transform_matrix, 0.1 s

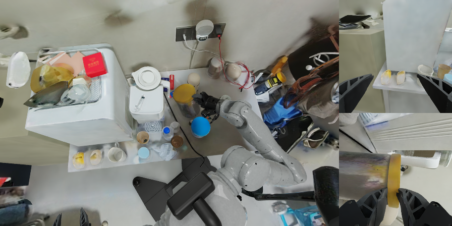R 362 -332 205, 83 22 -51, 48 17 86, 19. L 252 407 258, 89 -37 -25, -38 -92 -1, 79. Camera 124 19 1033, 28 -21 -94, -61 -79 0
right matrix: -0.276 0.480 0.833 0.362 0.960 0.175 0.217 -0.332 -0.042 0.860 -0.509 0.205; gripper: 0.019
left matrix: 0.228 -0.385 0.894 0.252 -0.109 -0.923 -0.369 0.407 0.967 -0.013 -0.253 0.258; gripper: 0.079

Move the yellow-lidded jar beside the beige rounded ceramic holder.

right matrix: -0.276 0.486 0.830 0.363 0.960 0.179 0.214 -0.331 -0.045 0.856 -0.516 0.211; gripper: 0.000
